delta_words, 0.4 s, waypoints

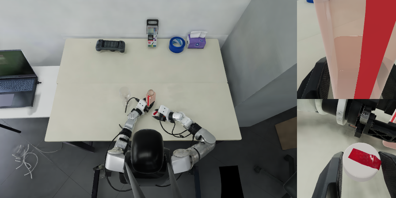R 60 1011 341, -79 53 32, 37 -1 93, 38. L 32 1027 439, 65 15 74, 75 0 -66, 43. Camera 1067, 2 92 40, 100 -2 0

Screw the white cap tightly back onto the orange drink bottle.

R right 25 up 86 away 35 tipnear 1 ccw 13 tipleft 1 close 38 L right 0 close 43
